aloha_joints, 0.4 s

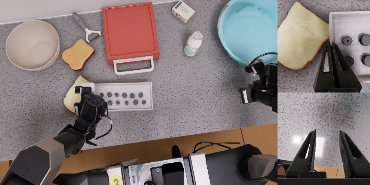R joints -5 81 -42 20 7 -12, 262 -332 127, 42 6 -91, 15 -99 0, 33. L joints -35 98 -32 -19 20 -20, 309 181 84, 65 -9 -76, -12 -99 1, 3. Camera 109 54 987, 22 -3 -98, -15 -99 0
[-0.618, 1.707, -0.555, -0.326, 0.348, -0.349, 0.03, -0.096, 1.421, -0.725, 0.340, 0.124, -0.204, 0.34]

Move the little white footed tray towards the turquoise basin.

[-0.807, 1.849, -0.756, -0.209, 0.453, -0.463, 0.00, -0.096, 1.421, -0.725, 0.340, 0.124, -0.204, 0.34]
